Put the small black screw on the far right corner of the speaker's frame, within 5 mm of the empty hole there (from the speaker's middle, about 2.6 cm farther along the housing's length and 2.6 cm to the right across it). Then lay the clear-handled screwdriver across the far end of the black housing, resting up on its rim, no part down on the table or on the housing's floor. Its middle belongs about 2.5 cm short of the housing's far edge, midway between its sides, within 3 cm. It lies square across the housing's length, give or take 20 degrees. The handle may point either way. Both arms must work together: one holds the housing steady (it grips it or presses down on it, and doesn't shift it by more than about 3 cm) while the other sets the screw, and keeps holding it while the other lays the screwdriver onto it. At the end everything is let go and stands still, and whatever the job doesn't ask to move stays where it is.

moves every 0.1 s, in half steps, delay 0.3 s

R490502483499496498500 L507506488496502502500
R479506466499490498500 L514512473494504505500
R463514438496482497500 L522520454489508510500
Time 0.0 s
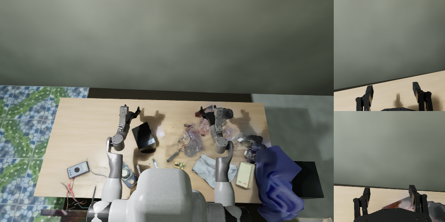C565 R561775386490526596599502510072e568770240 L448780389518528594598499482072e431773247

R453518421496478497500 L528526442486510511500
R443520403496474495500 L537530429482512513500
R438524394495472494500 L541532423480514514500
R438524390495472494472 L541532423478514515500
R437526388496472495472 L538534422478514515500
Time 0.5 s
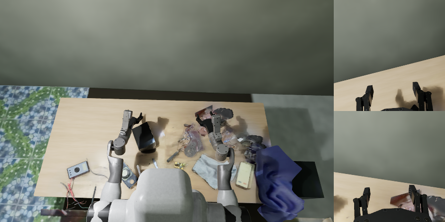C565 R552777370475528593597500526072e572767229 L454785378521540589597504475072e428772242

R436524389496470495460 L537532425478516515479
R434526390495470494460 L534534428478516515479
R432526391495470494464 L530532432478514515465
R430528392493470495482 L527534436476514516476
R426530398493470495500 L523534442476516516486
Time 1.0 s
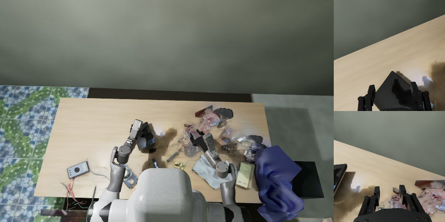C565 R536782343454532583587496550018e579759210 L463794359525560576592510461054e423770236

R421530400496468495500 L520530448478516515500
R417532405496468495500 L515528453479514517500
R416534407493468495500 L511530453482514513500
R449518445496480497500 L509516472485508510500e380442593
R445520451496480497500 L504516476481508516500e376426626
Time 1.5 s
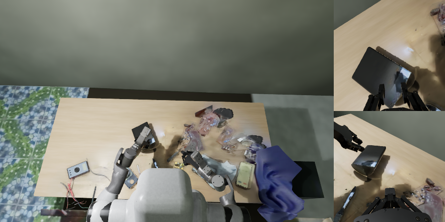C565 R516789318435538566569494572000e585750200 L469803343525577558584513447030e415768239

R422532435495472494500 L496526469475512523500e390418641
R404540429493466495500 L486542451469514528500e409414639
R401542437496466495500 L480550445466516532500e434418630
R399546446496466495500 L477550447466518532500e459426617
R395546453495466494500 L480542459472518529500e480438603
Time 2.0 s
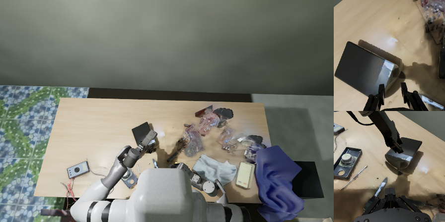C565 R498797302423544547550495587000e587751203 L474808336526585545579508439030e401759255

R394546460497468493500 L488530475480516523500
R391546463496468495500 L498528472479514517500
R398544467496468495500 L501528471481514516500
R407542472497470495500 L501526475483512515500
R420536476497476495500 L503522479484512512500
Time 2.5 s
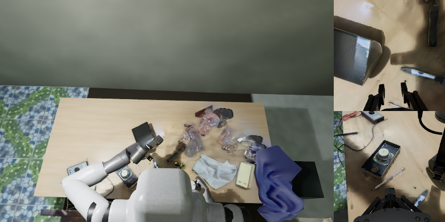C565 R471810289416550520522497598000e580761216 L472818323512598518568505426030e396746277

R430532478497480495500 L500520482487510511500e519470549
R443526483498482496500 L500516487491508509500
R455522484497486499500 L499512489493506508500
R469514491499490498500 L500508491494504505500
R479510493499494498500 L500506496495504504500e509472529
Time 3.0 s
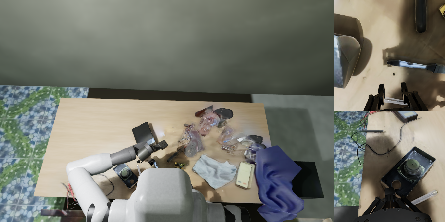C565 R452819282416554501500499600000e568769229 L473824316503600503560501420030e400740290

R490504498 Le505474524
L498498505
hold
hold
hold
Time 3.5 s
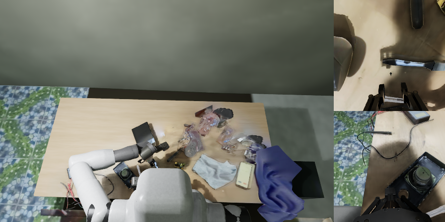C565 R447821280416554496496500600000e564770233 L473825315500600500558500419030e402736294

R498506501 L500506500500498500483
R495512503 L498510501500498500483
R495512503 L497512499500500500489
R494512501 L498512496e502476519
R492512502 L500514496e505468524
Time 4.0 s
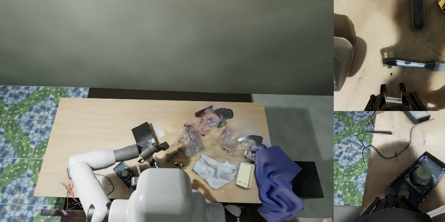C565 R447822280416555496496500600000e564770233 L472826315500600500559500419016e403736295

R492512502e499502516 L494510505
R495512503e502502519 L496510502
R496514502 L498512501e505480515
R496514502 L499514498499498498500e508474521
R495512503 L495510503
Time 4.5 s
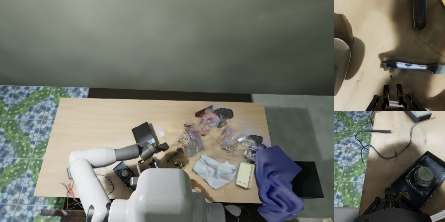C565 R445825281416554496496500600000e562770235 L472829315500600500559500419014e403732298

R495514503 L495512503
R496512502 L498512501
R498512501 L499514498e511486514
R498512501e503500516 L498516496e513482518
R498510501e506500517 L495510503
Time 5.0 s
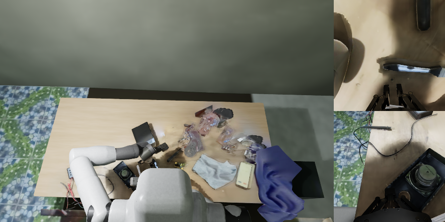C565 R444829281416555496496500600000e562771237 L472832315500600500559500419014e404730300

R503506501 L496510502
L500512500
L499512498e511492510
L498514496e512490512
L497512504
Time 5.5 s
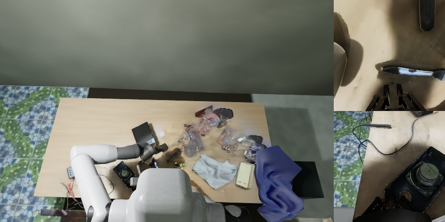C565 R444831281416555496496500600000e562771239 L472835315500600500559500419014e406728302

L498510501
Re507500514 L500508500
Re507500514 L501508497
L501508497
L500508496e509494509
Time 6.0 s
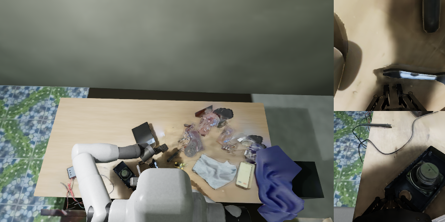C565 R443830281416554496496500600000e562771239 L472837315500600500559500419014e408727303

R500500500 L500500500
L500500500
L494502496
L496500497
hold
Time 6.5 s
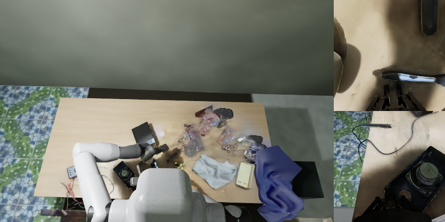C565 R444831281416554496496500600000e563771240 L473837315501600500559500419013e409726304

hold
L497502499
L497504499
L497504499500500500494
L497506499500500500494
L499504498
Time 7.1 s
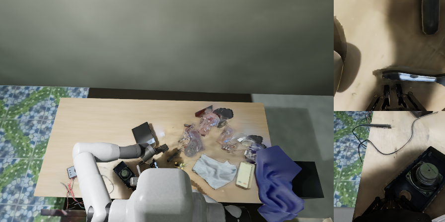C565 R444831281416554496496500600000e563771241 L472838315501600500559500419013e409726304

L499504498
L497494499
L497484499
L500468500e495474507
L502456504e493466508
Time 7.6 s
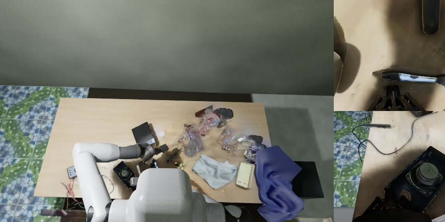C565 R444831281416554496496500600000e563771241 L472838315501600500559500419004e409726304

L498470505
L497490504
hold
hold
hold
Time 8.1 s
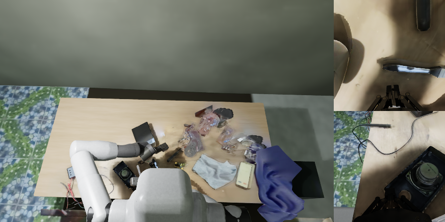C565 R444831281416554496496500600000e563771241 L472831315501600500559500419004e407722305

R500502500
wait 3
R498512501
R500516500
R502514499
R505514497
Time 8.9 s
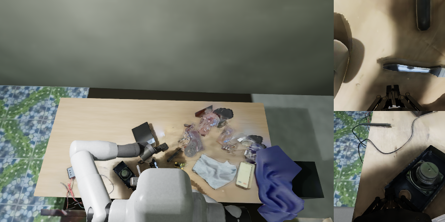C565 R443831281416554496496500600000e563771241 L472831315501600500559500419004e407722305

R506512499
R508510498
R508510498
R508510498
R508510498
R508512498
R508512498
R506512499
R505512497
R505512497
R506512499
R506512499
R505510497
R505510497
R506510499
R506508499
R505508497 L473492495503490492500
R506508499 L445484491506480484500
R506508499 L445486491505482487500
R505508497 L448486489506482484500
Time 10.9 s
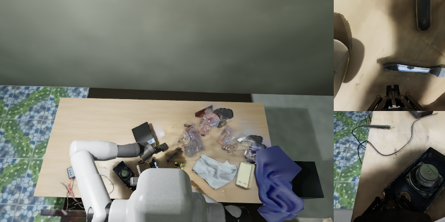C565 R443831281415553496496500600000e562771241 L471831315503600501561499421004e403721302

R505508497 L444484489508478480500
R506508499 L450488488505482487500
R506510499 L456490488505482487500
R506510499 L450490488508476480500
R505510497 L441496484507472479500
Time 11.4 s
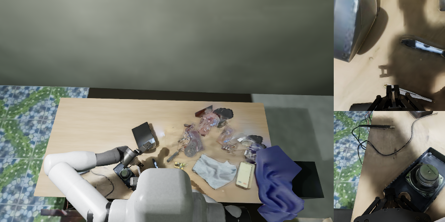C565 R443831281415553496496500600000e562771241 L456827313516598508574493433004e385715286

R505510497 L447500483507472477500
R506510499 L454502487507472477500
R506510499 L453504485506472480500
R505512497 L471504490504482489500
R505512497 L473506491505484491500
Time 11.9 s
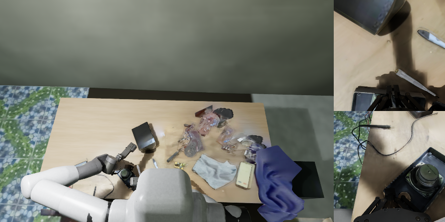C565 R443831281415553496496500600000e562771241 L444825311533592521585481450004e374710268

R506510499 L478504495506484486500
R506510499 L471508490503484488500
R505508497 L481506493502490495500
R505508497 L486504494502492495500
R506508499 L487502495503490492500
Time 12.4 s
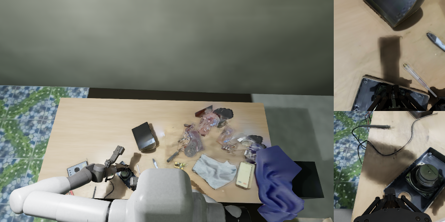C565 R443831281415553496496500600000e562771241 L438826310540586531589472463004e371707257

R506508499 L481506493502488495500
R506508499 L483506493502490495500
R505508497 L484504494503490492500
R505508497 L487504495502492495500
R506508499 L491504495
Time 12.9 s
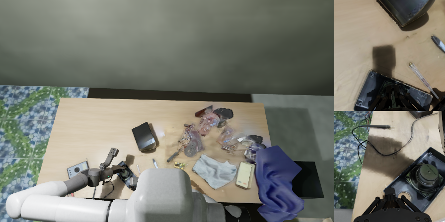C565 R443831281415553496496500600000e562771241 L435826309542583537590468470004e370706254

R506508499 L498502496
R506508499
R505510497
R505510497
R506510499
R506510499
R505510497
R505510497 L504510505
R506510499 L510518506
R506510499 L512520507
R505510497 L508514503
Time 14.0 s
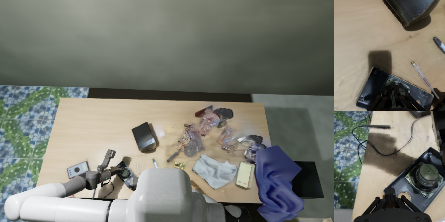C565 R443831281415553496496500600000e562771241 L433827309543582539590466473004e370706254

R505510497 L505512502
R506510499 L505514502
R506510499 L506514504
R505510497 L505510502
R505510497 L504510500
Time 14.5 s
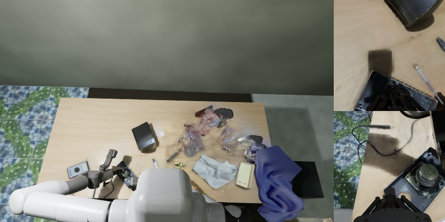C565 R443831281415553496496500600000e562771241 L435831310543582539590466473004e371708258

R506510499 L502512499
R506510499 L502508499
R505510497 L502504499
R505510497
R506510499
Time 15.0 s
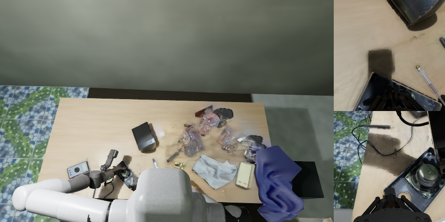C565 R443831281415553496496500600000e562771241 L435833310542582539590466473004e372710260

R506510499
R505510497
R505510497
R506510499
R506510499
R505510497 L500500500500500500505
R505510497 L500500500500500500505
R506508499
R506508499
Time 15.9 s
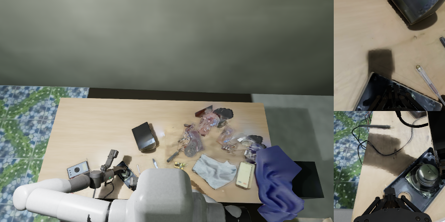C565 R443831281415553496496500600000e562771241 L435834310543582539590466473005e372710260

R506508499
R505508497
R505508497 L504482500496496502500
R506508499 L507466501493492503500
R506508499 L515464508488486508500
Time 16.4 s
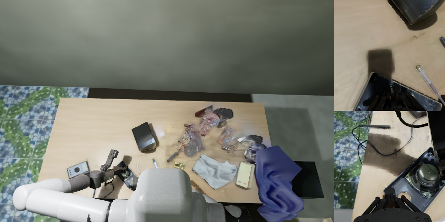C565 R443831281415553496496500600000e562771241 L435834310543582539590466473008e372710260

R506508499 L520476508481480511500
R505508497 L528482509479480512500
R505510497 L531484509480482514500
R506508499 L531484509481482511526
R506508499 L531486509481480511526
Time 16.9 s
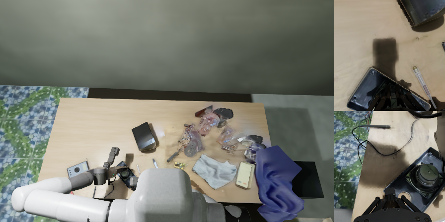C565 R443831281415553496496500600000e562771241 L437829309529591531596472493008e372709262

R506510499 L531488509482482513516
R505508497 L536488510482482513500
R505508497 L535490508481480511500
R506508499 L532492511483484510500
R506508499 L523494511491490509500e521528525
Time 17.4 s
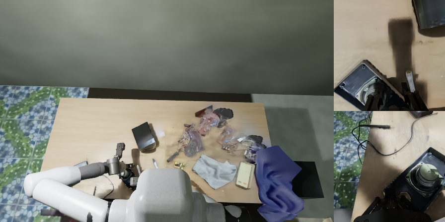C565 R443831281415553496496500600000e562771241 L444827309512598515598485516033e377714273

R506508499 L520496510494492505500e515530513
R505508497 L518500500493492503500
R505510497 L517500503495492504500
R506508499 L516500501494494505500
R506508499 L515500499493494503500
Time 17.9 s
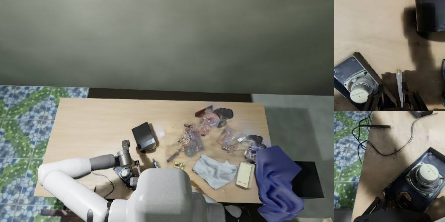C565 R443831281415553496496500600000e562771241 L450826310504600505596495528033e383720282

R506510499 L515500504495494503500e512528503
R505510497 L508498503497496504500e506528495
R505508497 L506500499
R506508499
R506508499
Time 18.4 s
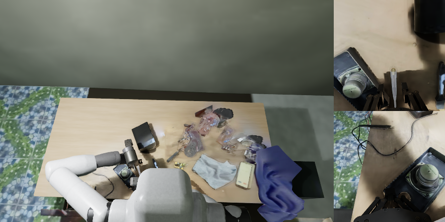C565 R443831281415553496496500600000e562771241 L453826309500600500594500534033e386723285

R506508499 L500498504
R505508497
R505508497
R506508499
R506508499
R506508499 L498524501500502500489
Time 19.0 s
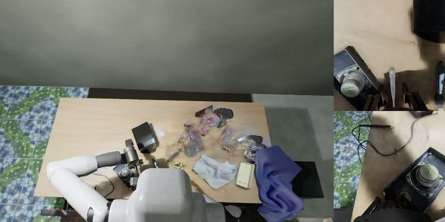C565 R443831281415553496496500600000e562771241 L453826309500600500594500534033e387725285

R505510497 L499548503500504500489
R505508497 L499548494498502501493
R506508499 L499534494e506530488
R506508499 L500526496e503530483
R506508499 L501524493
R505508497 L502516495497500499486
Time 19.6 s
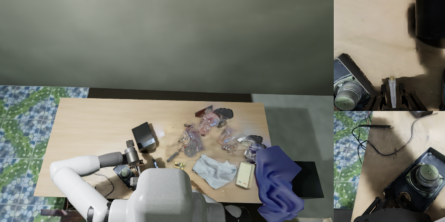C565 R443831281415553496496500600000e562771241 L453834311500600501595500532023e388728285

R505508497 L501508497499502498486
R506508499 L501504497499500498492
R506510499 L498502496e498508492
R506510499 L494492510e497506490
R505510497 L488482526
